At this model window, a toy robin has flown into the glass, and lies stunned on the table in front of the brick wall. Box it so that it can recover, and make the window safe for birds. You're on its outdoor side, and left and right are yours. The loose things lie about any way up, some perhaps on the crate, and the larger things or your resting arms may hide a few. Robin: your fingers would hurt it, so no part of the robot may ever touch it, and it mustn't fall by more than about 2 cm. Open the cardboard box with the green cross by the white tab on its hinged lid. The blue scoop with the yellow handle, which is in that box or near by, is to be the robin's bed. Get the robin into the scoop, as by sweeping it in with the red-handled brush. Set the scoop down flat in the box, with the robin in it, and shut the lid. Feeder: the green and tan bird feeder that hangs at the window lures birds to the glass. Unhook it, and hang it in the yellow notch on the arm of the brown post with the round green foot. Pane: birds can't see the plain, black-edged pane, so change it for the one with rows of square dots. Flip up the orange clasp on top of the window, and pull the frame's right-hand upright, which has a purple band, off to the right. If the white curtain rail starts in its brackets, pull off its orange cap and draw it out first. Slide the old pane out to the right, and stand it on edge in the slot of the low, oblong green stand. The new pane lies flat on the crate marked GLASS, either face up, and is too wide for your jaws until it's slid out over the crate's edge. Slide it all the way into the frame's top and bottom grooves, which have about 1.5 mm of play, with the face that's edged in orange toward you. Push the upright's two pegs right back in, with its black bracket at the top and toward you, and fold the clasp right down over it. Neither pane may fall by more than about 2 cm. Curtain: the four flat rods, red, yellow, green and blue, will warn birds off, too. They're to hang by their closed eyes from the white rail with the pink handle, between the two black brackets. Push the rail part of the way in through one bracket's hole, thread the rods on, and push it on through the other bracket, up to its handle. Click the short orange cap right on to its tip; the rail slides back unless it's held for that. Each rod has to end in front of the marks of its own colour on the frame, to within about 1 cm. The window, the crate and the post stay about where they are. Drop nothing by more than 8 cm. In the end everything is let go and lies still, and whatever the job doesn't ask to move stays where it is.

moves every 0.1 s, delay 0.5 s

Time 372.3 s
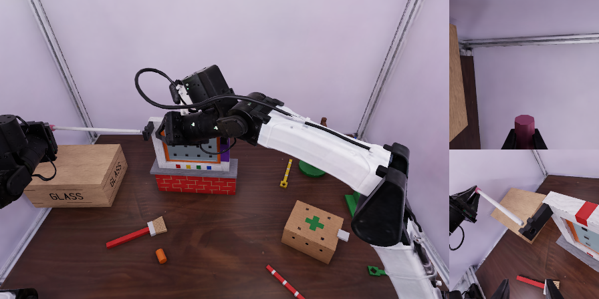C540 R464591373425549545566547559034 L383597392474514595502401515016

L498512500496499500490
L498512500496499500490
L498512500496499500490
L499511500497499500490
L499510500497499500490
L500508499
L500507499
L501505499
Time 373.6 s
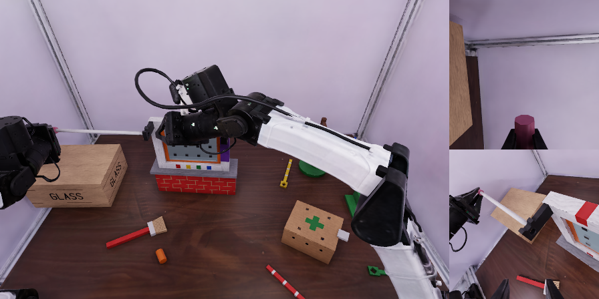C540 R464591373425549545566547559034 L383600392472516595502402517016

L503497500500502500490
L503497500
L502497500
L501496500
L502495500
L501495500
L501495500
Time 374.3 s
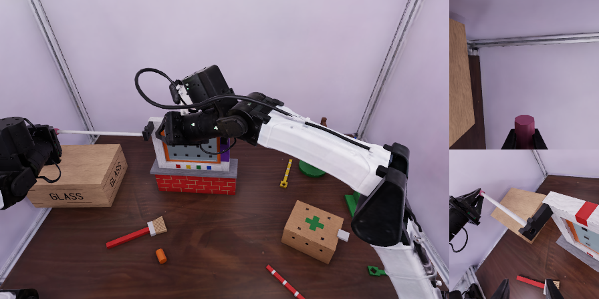C540 R464591373425549545566547559034 L383601392473517595502402518016

L501495500
L500495500
L500494500
L500494500
L500495500
L499495500
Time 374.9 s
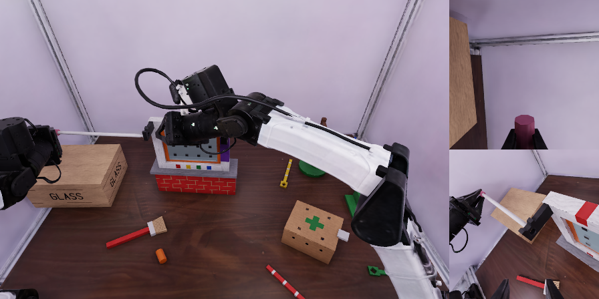C540 R464591373425549545566547559034 L384601392473518595502402519016

L499495500
L499496500
L500496500
L500497500
hold
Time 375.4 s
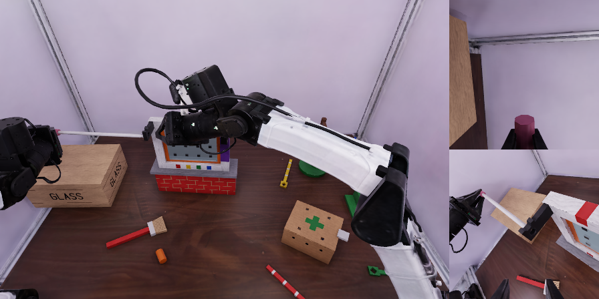C540 R464591373425549545566547559034 L384601392474518595502402519016

hold
hold
hold
L503500501
L506501501500501500490
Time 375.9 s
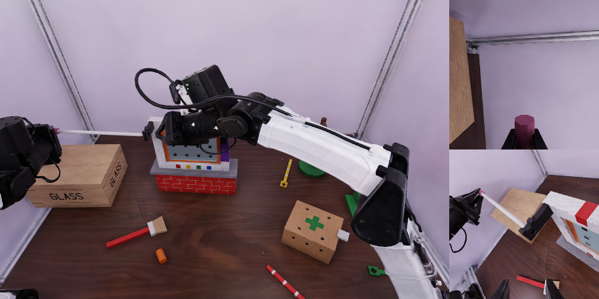C540 R464591373425549545566547559034 L384600392474517595502402518016

L506501501
L505501501
L503501501
L503501501
L503501501
L503501501
L502501501
L504502500500499500490
L506503499
L506503498500498500490
L502503498
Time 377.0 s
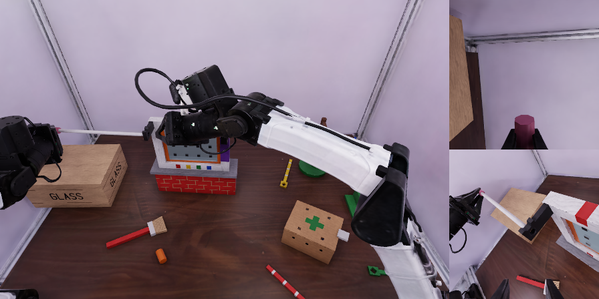C540 R464591373425549545566547559034 L385599392474517595502402518016

L499503498
L497503498
L497503498
L497503499
L498503499
